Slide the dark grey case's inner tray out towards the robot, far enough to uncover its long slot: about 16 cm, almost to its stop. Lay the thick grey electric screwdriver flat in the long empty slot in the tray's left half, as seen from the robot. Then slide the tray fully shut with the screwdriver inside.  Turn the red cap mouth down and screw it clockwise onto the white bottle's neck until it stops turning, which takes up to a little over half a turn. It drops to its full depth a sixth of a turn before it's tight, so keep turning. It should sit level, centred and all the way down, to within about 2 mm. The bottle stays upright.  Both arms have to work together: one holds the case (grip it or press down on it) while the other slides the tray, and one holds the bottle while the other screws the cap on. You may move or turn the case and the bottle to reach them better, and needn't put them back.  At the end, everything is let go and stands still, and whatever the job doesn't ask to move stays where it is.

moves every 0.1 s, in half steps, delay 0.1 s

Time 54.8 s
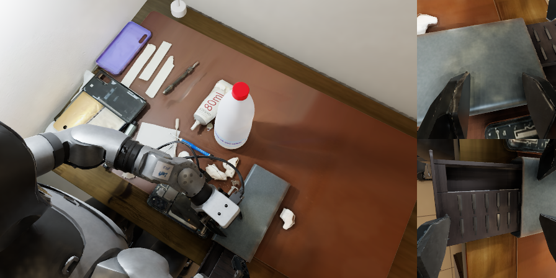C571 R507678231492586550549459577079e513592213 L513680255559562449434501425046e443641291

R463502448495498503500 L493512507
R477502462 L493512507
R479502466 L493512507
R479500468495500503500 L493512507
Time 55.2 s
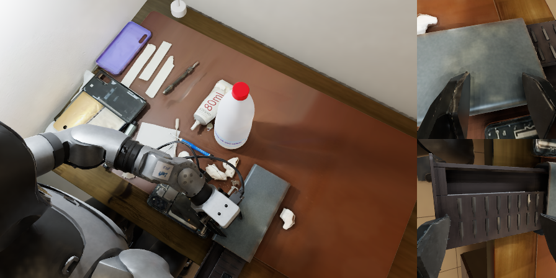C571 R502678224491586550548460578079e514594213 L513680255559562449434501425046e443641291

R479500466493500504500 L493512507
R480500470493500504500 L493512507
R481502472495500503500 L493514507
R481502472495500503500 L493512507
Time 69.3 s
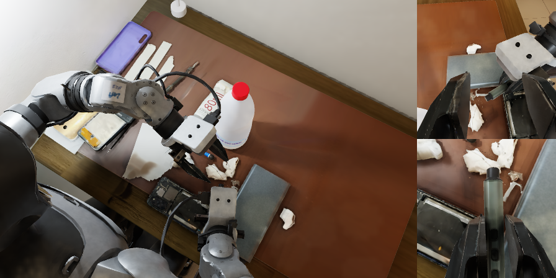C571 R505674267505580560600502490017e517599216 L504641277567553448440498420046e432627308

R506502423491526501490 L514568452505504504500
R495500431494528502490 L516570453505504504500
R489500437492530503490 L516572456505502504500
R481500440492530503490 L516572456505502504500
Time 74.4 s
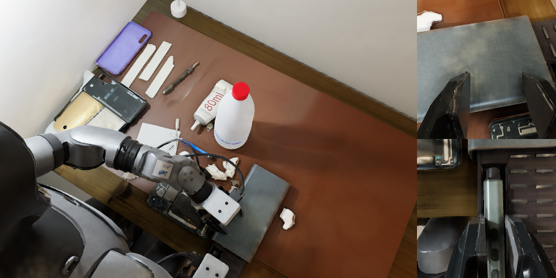C571 R498682234522587544585505448017e516609210 L513680256559563450435501424046e442641291

R503498508507498496490 L492512496
R502496506 L492512496
R501498504 L492512496
R501498504 L492512496
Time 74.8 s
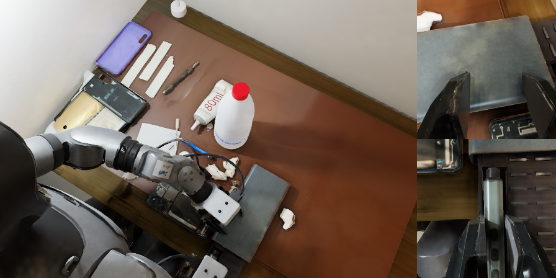C571 R498682234524585547585505448017e516611209 L513680256559563450435501424046e442641291

R501498504 L492510496
R501498504 L492510496
L492512496
L492512496
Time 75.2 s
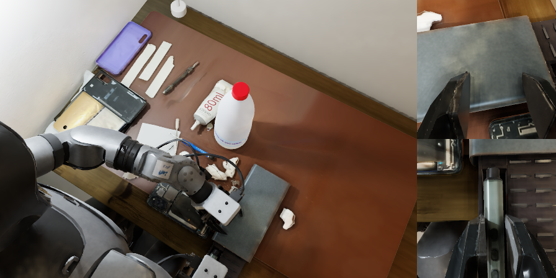C571 R498682234525584548585504448017e516611209 L513680256559563450435501424046e442641291

L492512496
L492512496
L492510496
L492510496
R500500500500500500515 L491512497
R500502500500500500515 L492512496
R500502500500500500512 L492510496
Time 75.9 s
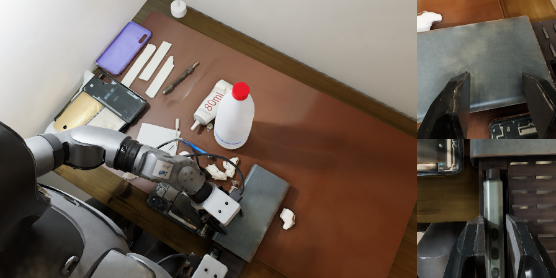C571 R498682235525584548585504448023e516611209 L513680256559563450435501424046e442641291

L492512498
L492512498
L492512496
L491512497
R492476484 L492512498
R485450471 L493512497
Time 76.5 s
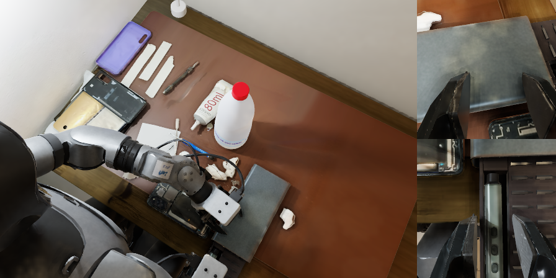C571 R498681234525584548586504448030e516611209 L513680256559563450435501424046e442641291

R475454449502500499500 L491512497
R471476440506500498500 L492512498
R469492429505500497500 L492510498
R474494426506498494500 L492512498
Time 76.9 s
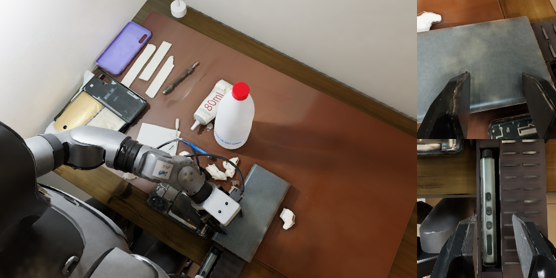C571 R494676225526584547585503448030e514610206 L513680256559563450435501424046e442641291

R474494426504498495500 L492512498
R477496426503498493500 L492512498
R485496450e468498466 L492512498
R488504457e466496467 L492512498
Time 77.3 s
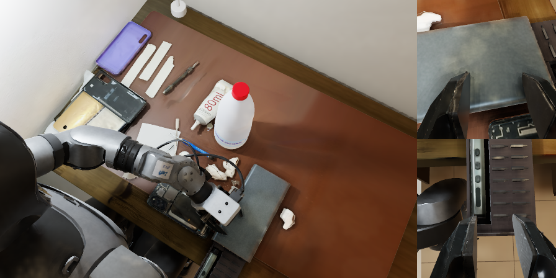C571 R490676212530582549585501447030e508615199 L513680256559563450435501424046e442641291

R490512461501498497500 L492512498
R490516461 L492512498
R489512462 L492512498
R490512475 L492512498
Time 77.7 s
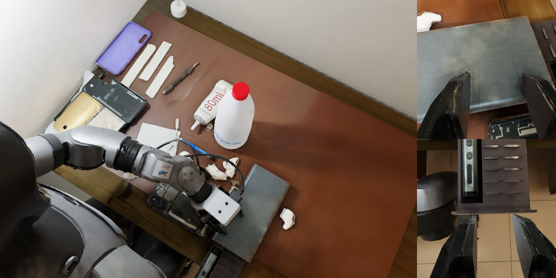C571 R489678206532581550585499447030e503617194 L513680256559563450435501424046e442641291

R493514486e486502490 L492512498
R496514491e490500492 L492512498
R498516489 L492512498
R496516491 L492512498
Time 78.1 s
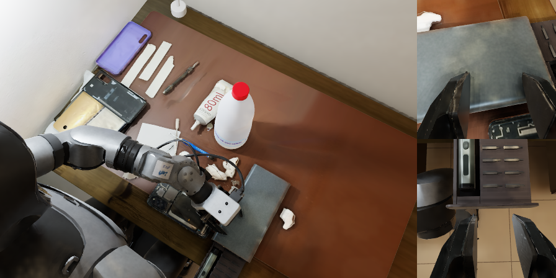C571 R489681205532580550585500447030e501618193 L513680256559563450435501424046e442641291

R494516492 L492512498
R493512490 L492512498
R492506488 L492512498
R491502487 L492512498
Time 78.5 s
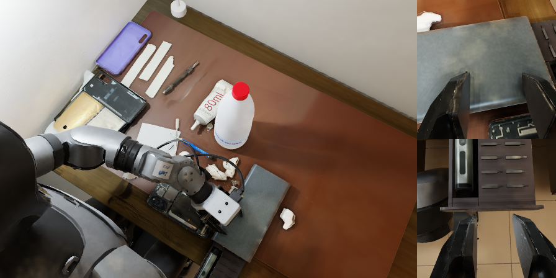C571 R489684206532580550585499447030e500620193 L513680256559563450435501424046e442641291

R492500488 L492512498
R491500490 L492512498
R491498490 L492512498
R492498488 L492512498
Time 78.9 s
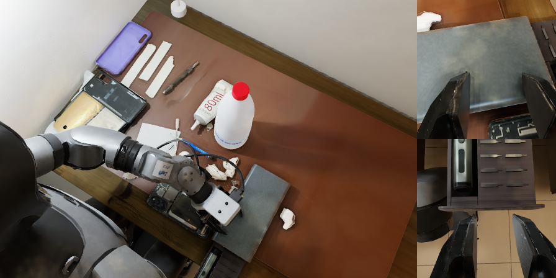C571 R489684206532580550585499447030e500620193 L513680256559563450435501424046e442641291

R493498490 L492512498
R494498492 L492512498
R497498495 L492512498
L492512498
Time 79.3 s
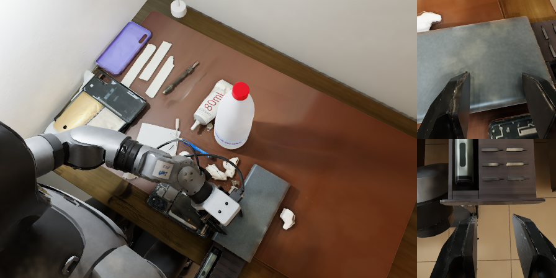C571 R488684205531582549585499448030e500620193 L513680256559563450435501424046e442641291

L492512498
L492512498
L492512498
R507500514 L492512498
R516500528 L492512498
R531502549 L492512498
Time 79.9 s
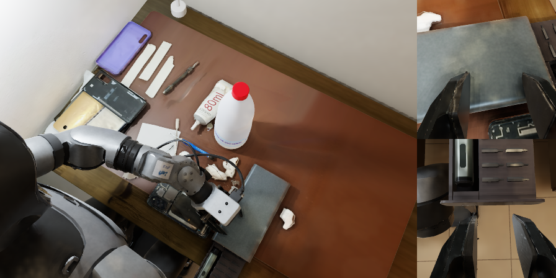C571 R489683206531582549585499448030e502619194 L513680256559563450435501424046e442641291

R537502562 L492512498
R528502549 L492512498
R525502548 L492512498
R532502558 L492512498
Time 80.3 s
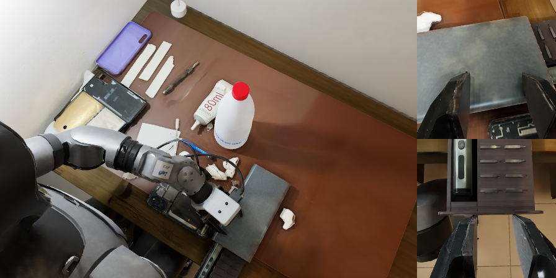C571 R494683214530582549586499448030e508617199 L513680256559563450435501424046e442641291

R529502550 L492512498
R527502551 L492512498
R533502560 L492512498
R530500552e514480517 L492512498
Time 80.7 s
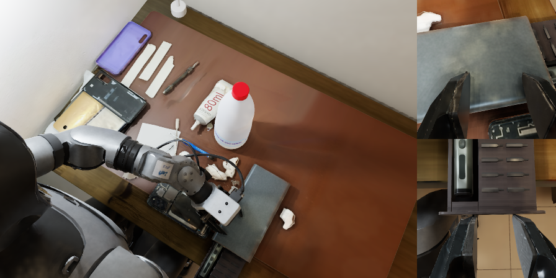C571 R500683223530582548586499448030e512614203 L513680256559563450435501424046e442641291

R529502550e510480515 L492512498
R533502560 L492512498
R537500562505500497500 L492512498
R530498555506502498500 L492512498
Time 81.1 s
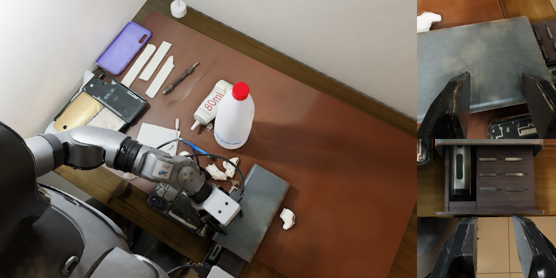C571 R505684231530583547585499448030e515610207 L513680256559563450435501424046e442641291

R525498548 L492512498
R525496548 L492512498
R522496543 L492512498
R516496535 L492512498
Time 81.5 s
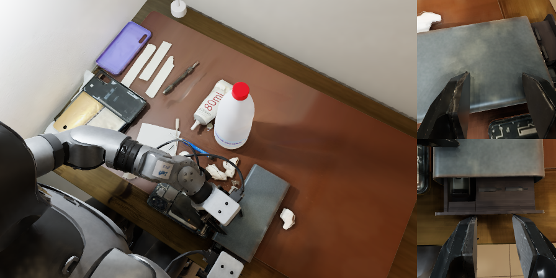C571 R508684236530583546585499447030e516608209 L513680256559563450435501424046e442641291

R515496533506500498500 L492512498
R515494533506498498500 L492512498
R516494535508498497500 L492512498
R516494535508500497500 L492512498
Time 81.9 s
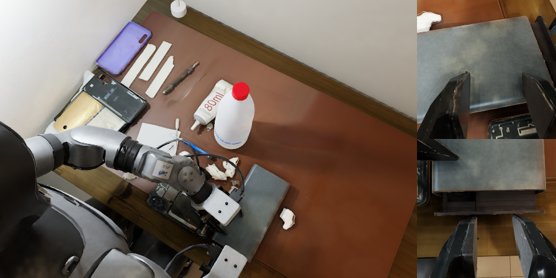C571 R509684238530584546585499447030e516607210 L513680256559563450435501424046e442641291

R517494537508500497500 L492512498
R515494533506500498500 L492512498
R512492528506498498500 L492512498
R508492523508498497500 L492512498
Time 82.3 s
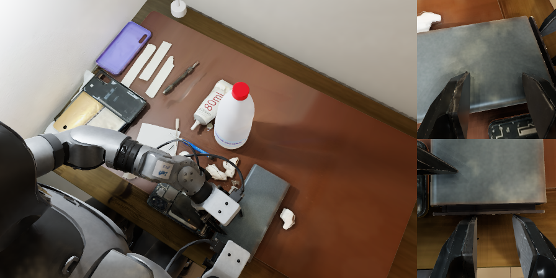C571 R511685240530584546585499447030e517607211 L513680256559563450435501424046e442641291

R508492523508498497500 L492512498
R507492524508500497500 L492512498
R507492524508500497500 L492512498
R505494518505500497500 L492512498
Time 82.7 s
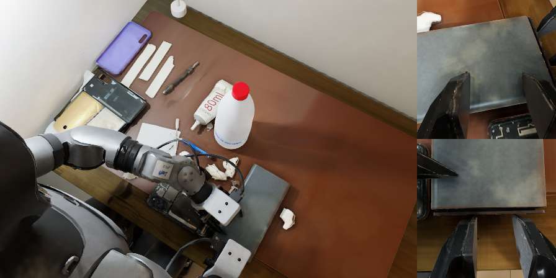C571 R511684241530583547585499447030e517607211 L513680256559563450435501424046e442641291

R505496511 L492512498
R503498508 L492512498
R503498508 L492512498
R503496508 L492512498
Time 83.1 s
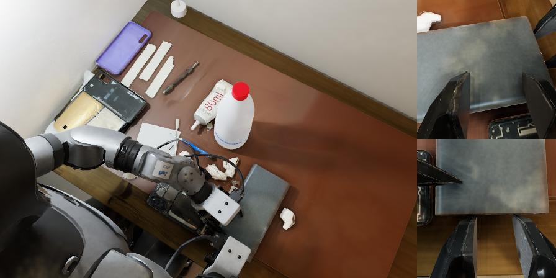C571 R511684242530583547585499448030e517607211 L513680256559563450435501424046e442641291

R502496506 L492512498
R502496506 L492512498
R502498506 L492512498
R502498506 L492512498
R502498506 L492512498
R503498505 L492512498
R502498506 L492512498
R502498506 L492512498
R503498505 L492512498
R502498506 L492512498
R501498504 L492512498
R491494487503500501520 L492512498
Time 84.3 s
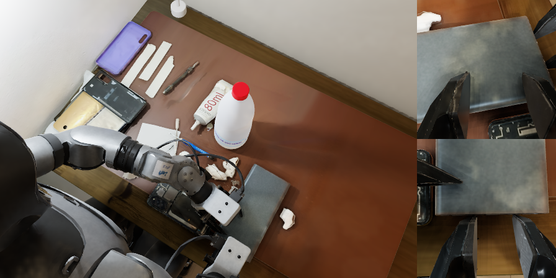C571 R511684242530583547585499448030e517607211 L513680256559563450435501424046e442641291

R479492468503500501520 L492512498
R468460452503498501512 L488480501
R462436434 L487448502
R469452446492498503500 L488438503
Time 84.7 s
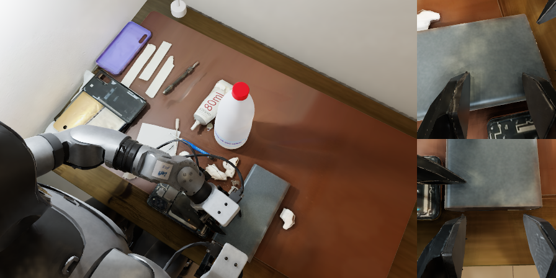C571 R509679239532579552585500448050e516606210 L512680257557566451435501424046e442641291

R476480475494500506500 L499434498494502494500
R485502481492500506500 L500444493493504493500
R490508475489500502500 L502454496496502493500
R490510475489500502500 L504458495496502493500
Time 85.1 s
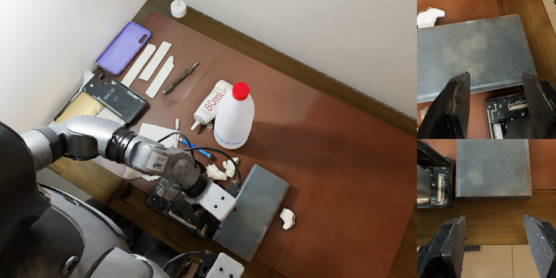C571 R507673237531579553585501448050e515601210 L509674259555568452435499424046e442638295

R490510475489500502500 L504460495494502492500
R493508478489500502500 L505462497494500492500
R495506486494500502500 L505462497496500491500
R497504492 L507464496497502492500
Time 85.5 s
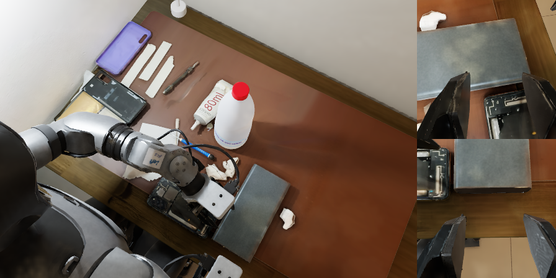C571 R506674235530581551585500448050e515601210 L508671259555568451435498424046e441637296

R499502496 L508470497497502492500
L508474494496502493500
L508476494494502492500
L508478494497502492500
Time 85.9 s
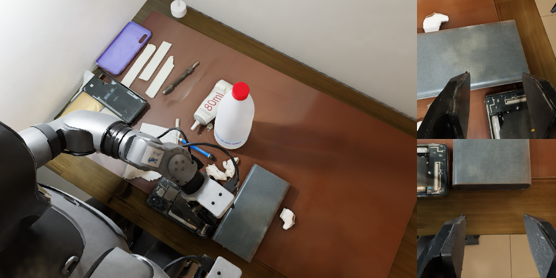C571 R506674235530581550585500448050e515602210 L508670260555568452435499424046e441637297

L510476493496502491500
L510476491496502491500
L509480492496502493500
L505488497
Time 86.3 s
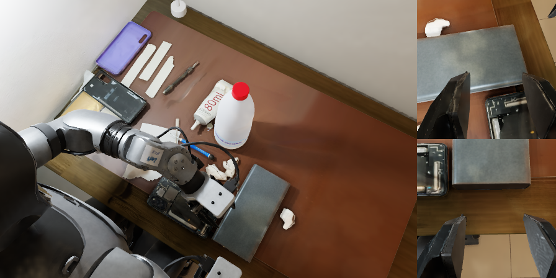C571 R506674234530581550585500448050e515602210 L508668259556566451435499424046e441636297

L502494496
hold
hold
hold
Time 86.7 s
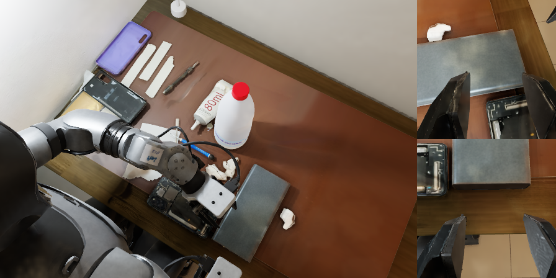C571 R506674234530581550585500448050e515602210 L509667259557565450435500424046e441636297

hold
hold
hold
hold
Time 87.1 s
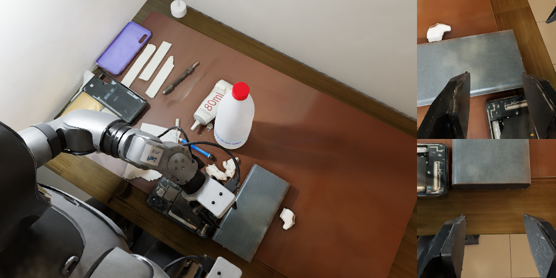C571 R506674234530581550585500448050e515602210 L509667259557565450435500424046e441636297

hold
hold
hold
hold
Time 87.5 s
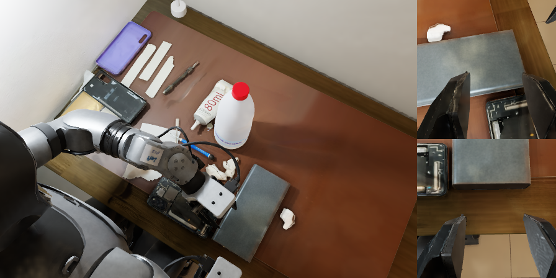C571 R506674234530581550585500448050e515602210 L509667259557565450434500424046e441636297

hold
hold
hold
hold
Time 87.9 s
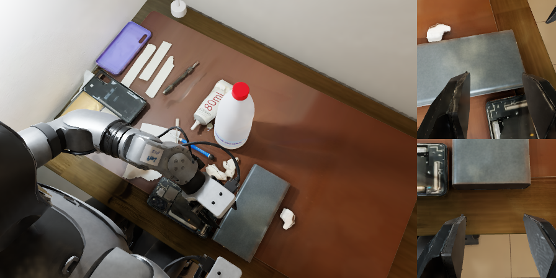C571 R506674234530581550585500448050e515602210 L509667259557565450434500424046e441636297

done
